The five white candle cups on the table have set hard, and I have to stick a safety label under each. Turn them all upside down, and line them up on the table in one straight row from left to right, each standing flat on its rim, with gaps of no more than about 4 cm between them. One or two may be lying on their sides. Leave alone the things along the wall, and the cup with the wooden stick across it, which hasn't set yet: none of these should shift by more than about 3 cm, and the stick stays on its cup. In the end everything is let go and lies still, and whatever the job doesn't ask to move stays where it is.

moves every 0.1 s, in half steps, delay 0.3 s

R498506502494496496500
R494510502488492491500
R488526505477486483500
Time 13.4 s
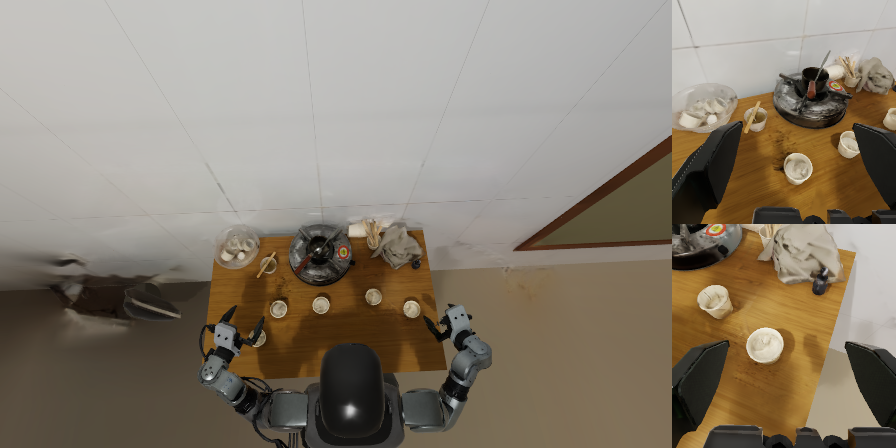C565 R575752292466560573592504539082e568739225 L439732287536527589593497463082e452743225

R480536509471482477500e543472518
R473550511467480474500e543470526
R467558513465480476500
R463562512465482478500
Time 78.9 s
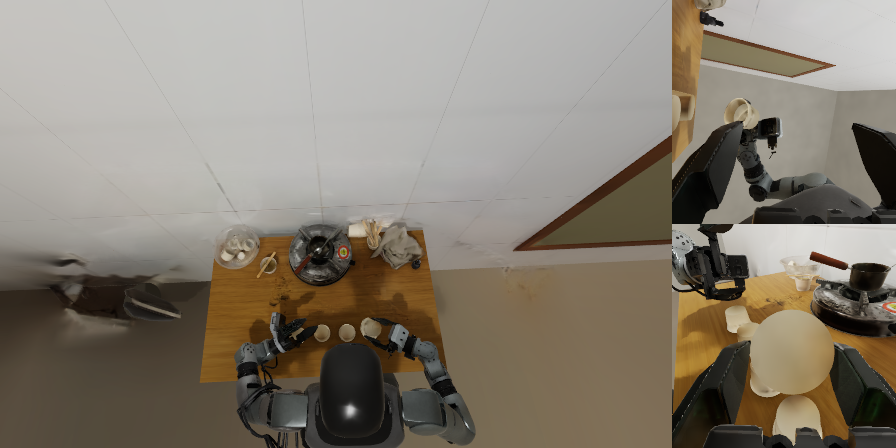C565 R524760281412521543545505589051e575732220 L480752282584474548466406509081e444738232

R564544509478516457490e514484503 L466508498
R564544509478516457490e512488507 L470506499
R562542511480516457490 L474506499e483480515
R560544509480516457490 L476504499e481476513
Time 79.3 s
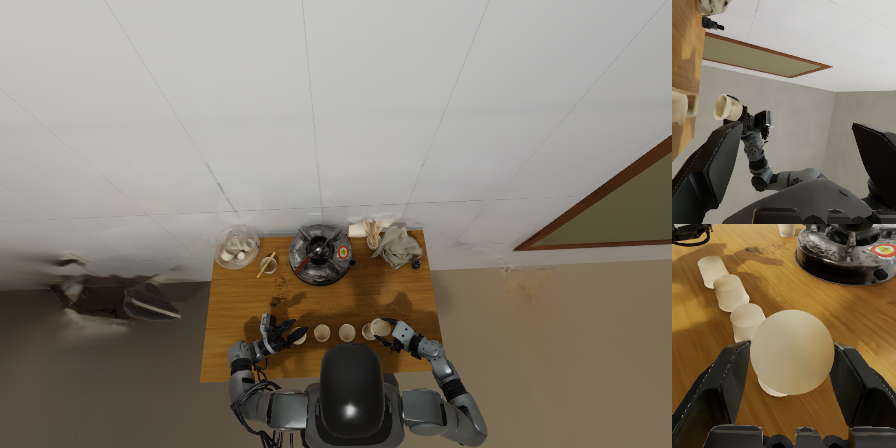C565 R533768282423547544552505585051e580728220 L473753282584474548465407509081e441735235

R544530506487512471490 L482502503
R532532501487510475490 L488502501
R526530503489510475490 L488502503
R524532503489508473490 L486500503
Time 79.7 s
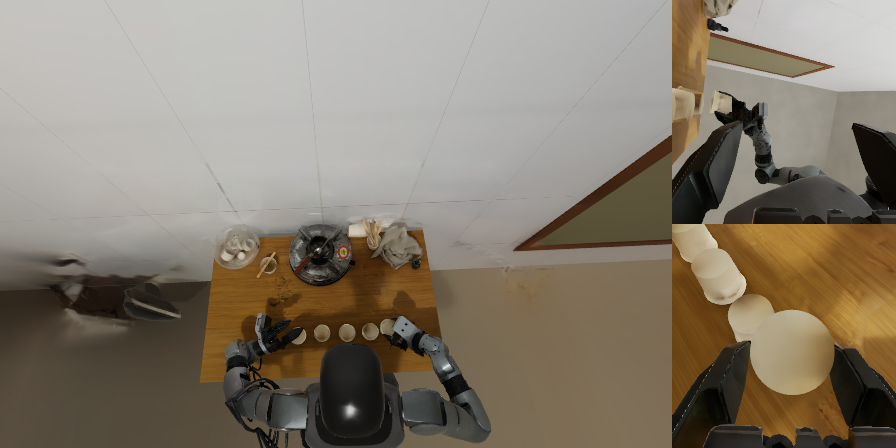C565 R540775283440567543559502581051e581727223 L470753281584475548467406510081e439732237

R522526499491508478490 L486500505
R518522501495506486490 L486500505
R514518503496506492490 L488500505
R514516505498504494490 L488500503
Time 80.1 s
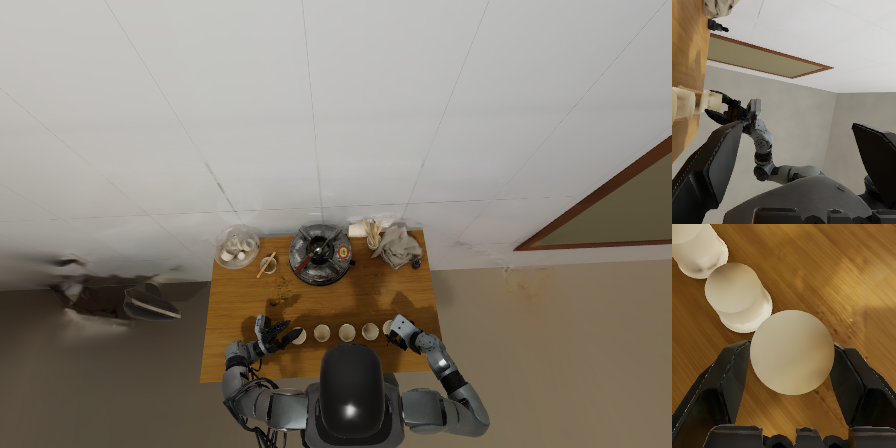C565 R543780283450577540562500579051e581727225 L469754281584475548466406511081e438731237

R514516503498504494490 L486500503
R514516505500504494490 L490500504
R512514505500504494490 L492500502
R512508507
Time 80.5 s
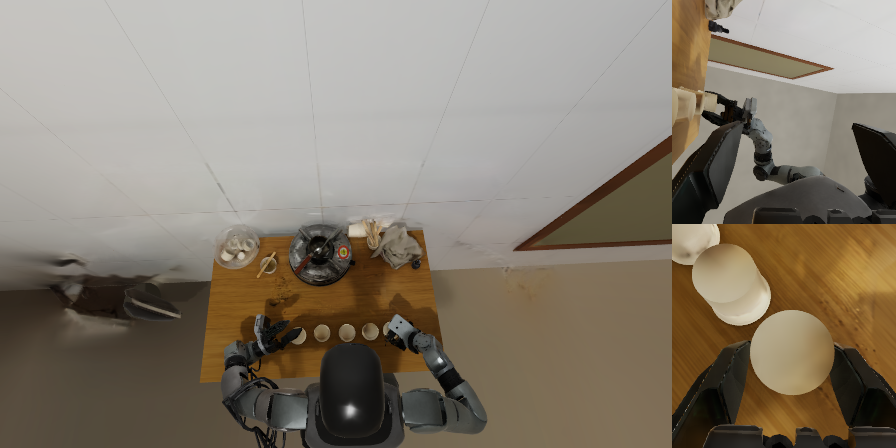C565 R543783283454580538563500578051e580728227 L469754281584476549467406510081e438731237

R512502507
R514500507
R512500507
R512500507
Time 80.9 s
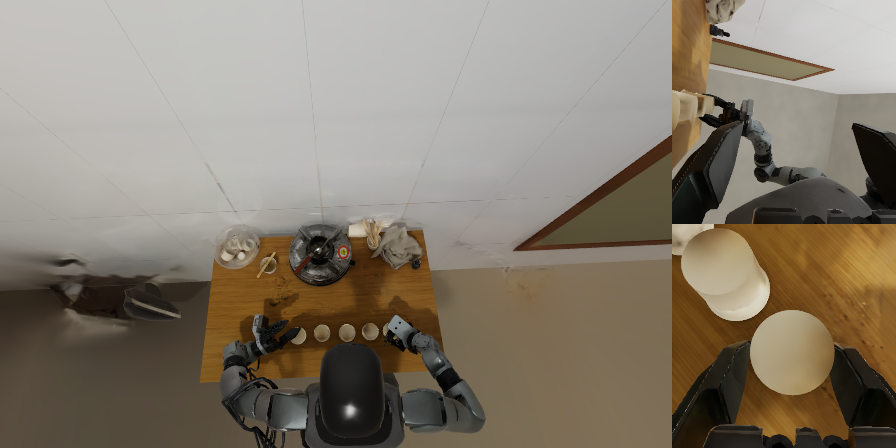C565 R543785282455581537563499578051e580729227 L468754281584477550468406509081e437730237

R512498507
R510498506
R510498504
R506500502
R504500500
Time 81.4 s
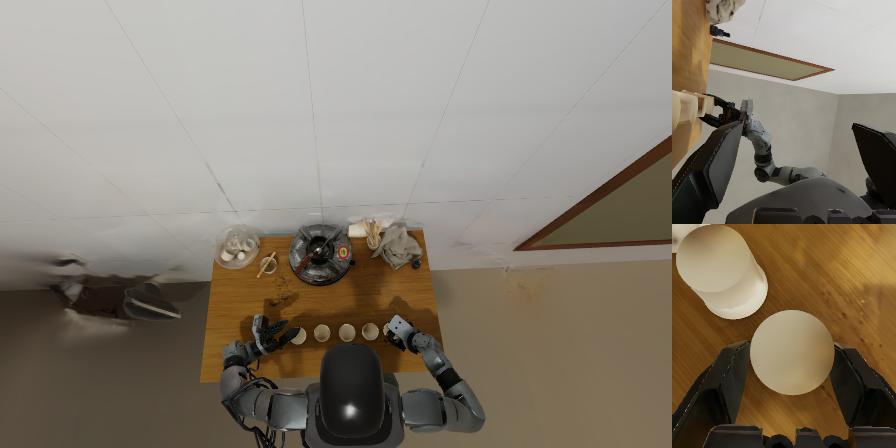C565 R544785283456581538564499577051e580729227 L468754281584477550468406509081e437730237

hold
hold
hold
R502504498 L500500500500500500500
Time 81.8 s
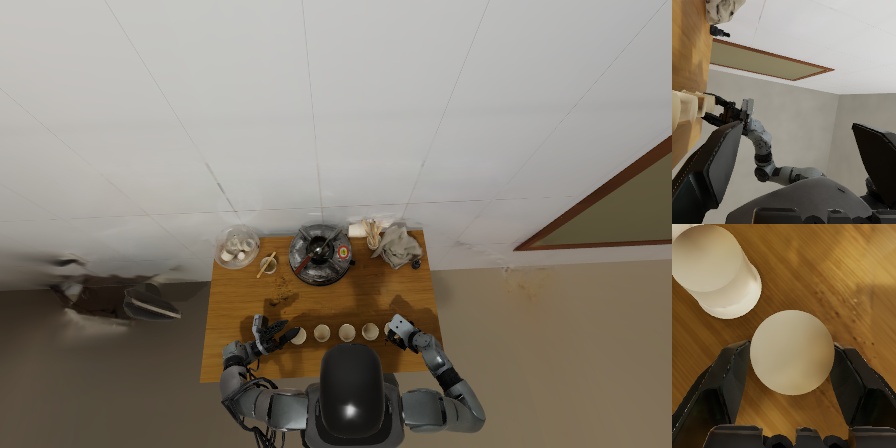C565 R545785283457581538564498577051e580729227 L468754281584477550468406509081e437730237

R502510496
R502510496
R498508496
R496504496500498502518
R496502496500498502518
R494502498500498502515
R496502498
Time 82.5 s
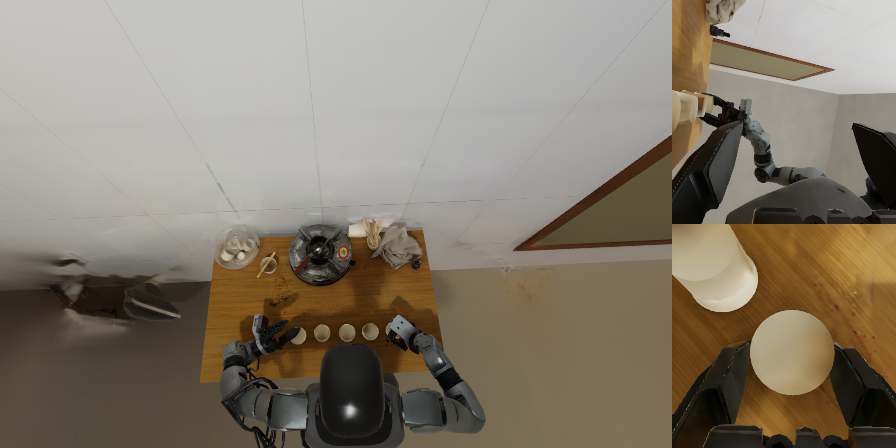C565 R546786283457582539564497576052e580729227 L468754281584477550468406509081e437730237

R498502498
hold
hold
R500488498
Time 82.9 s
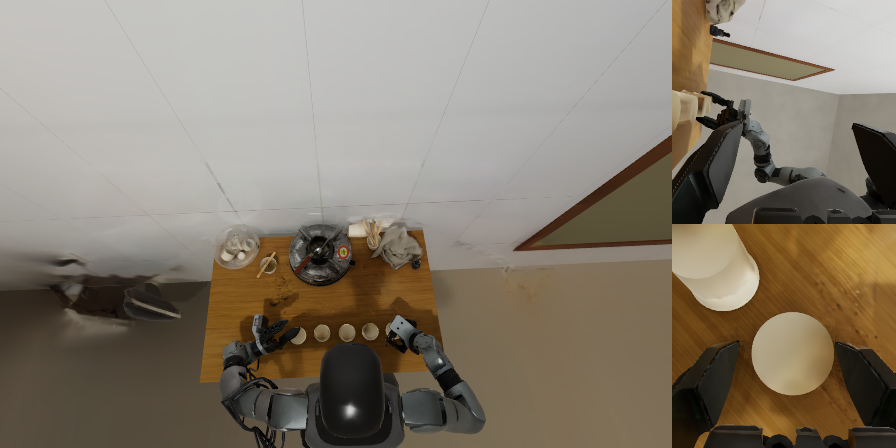C565 R546787283457581539564498577067e580729227 L468754281584477550468406509081e437730237

R502476496
R510434492
R515398489
R512382491502502502514
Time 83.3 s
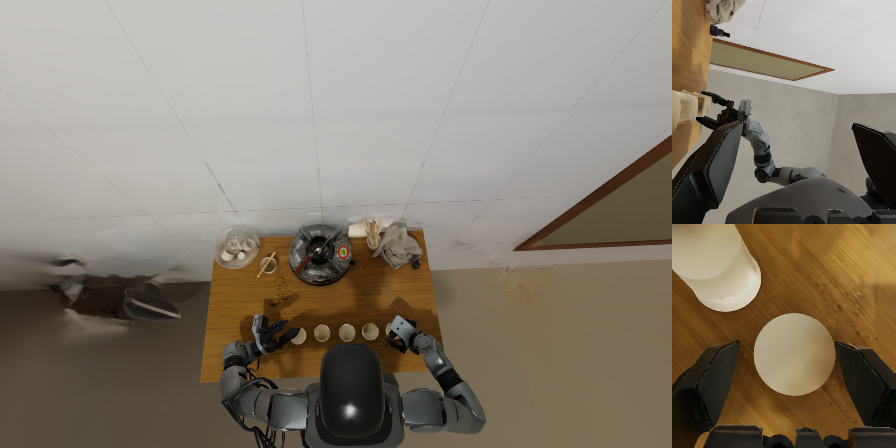C565 R546785282457582538563497577067e581727226 L468754281584477550468406509081e437730237

R506386494502502502514
R504428500502502502509
R502464500
R502492500
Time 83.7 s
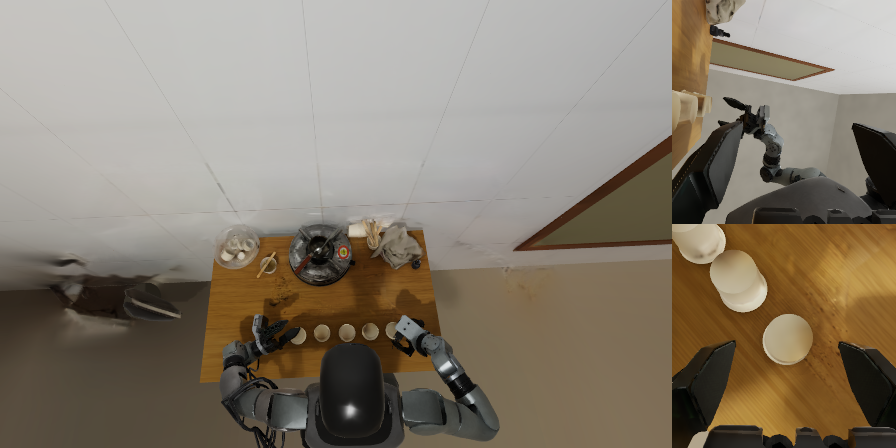C565 R548771280457582538564497577076e585722224 L468754281584477550468406509081e437730237

R504498500
hold
R504498500
hold
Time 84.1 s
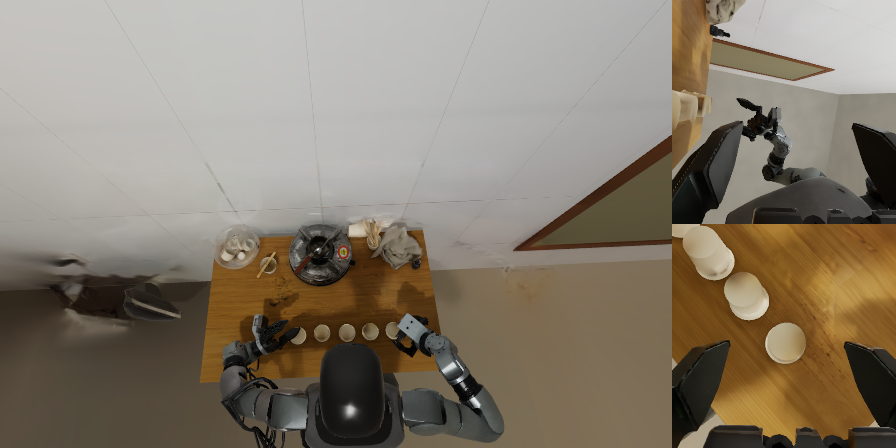C565 R548764280456581539564497577081e586719224 L468754281584477550468406509081e437730237

hold
hold
hold
hold
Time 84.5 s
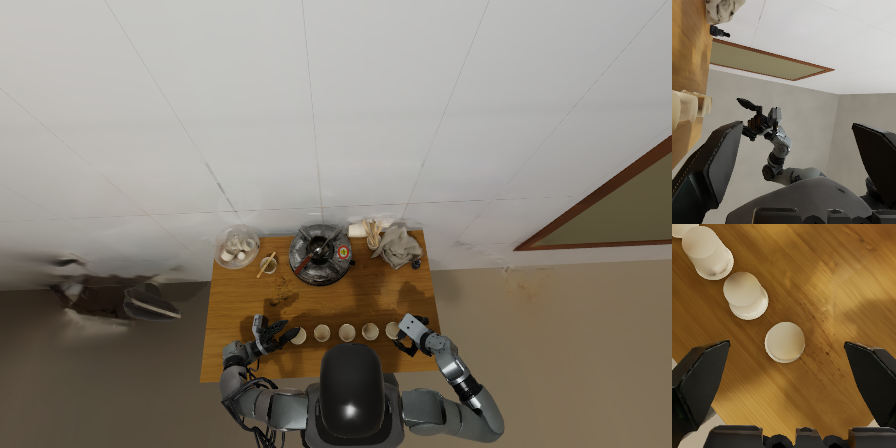C565 R549764280457581539564497577081e586719223 L468754281584477550468406509081e437730237

hold
hold
hold
hold
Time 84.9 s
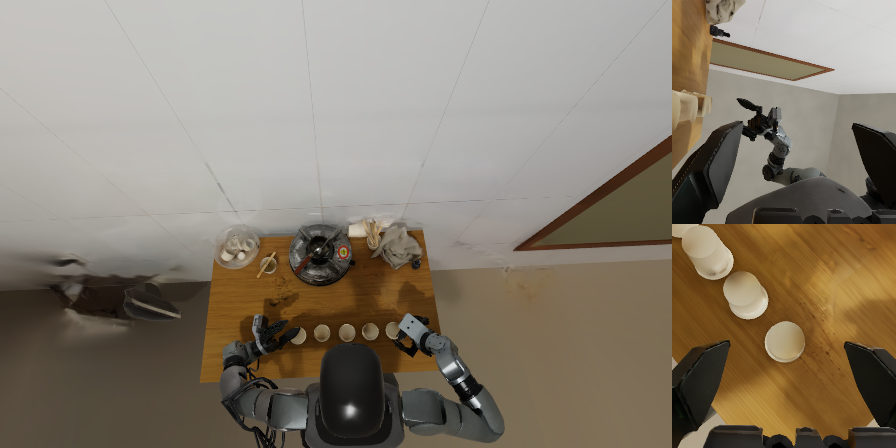C565 R549764280457581539564497577081e586719223 L468754281584477550468406509081e437730237

hold
hold
hold
hold
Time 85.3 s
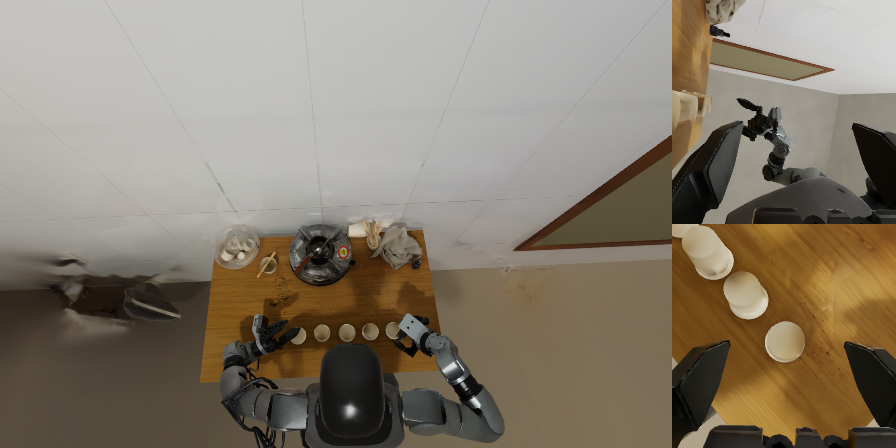C565 R549764280457581539564497577081e586719223 L468754281584477550468406509081e437730237

hold
hold
hold
hold
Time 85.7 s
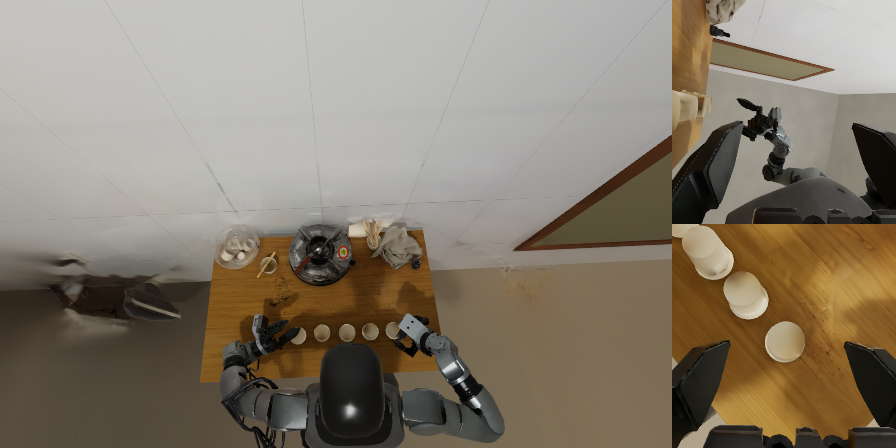C565 R549764280457581539564497577081e586719223 L468754281584477550468406509081e437730237

done
